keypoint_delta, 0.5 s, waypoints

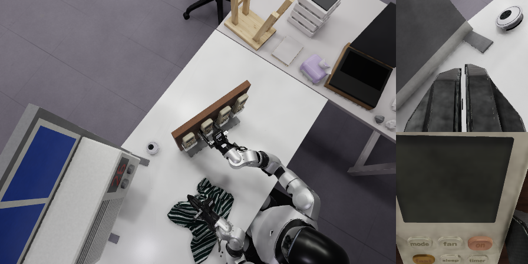R 37 855 220, -59 22 77, 79 -1 61, 47. L -28 913 -47, -74 21 64, 62 59 52, 0. Camera 1089, 0 97 23, 100 0 0

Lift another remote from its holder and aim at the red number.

R501489499536497529463498473 L500500500
